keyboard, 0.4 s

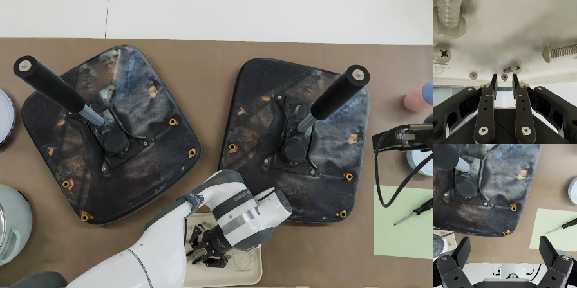R 361 530 75, 2 100 -5, 100 -2 1, 88. L -56 857 -204, -66 56 -51, 61 -1 -79, 26. Camera 874, 1 99 15, 100 -1 0

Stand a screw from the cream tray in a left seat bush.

L> x26
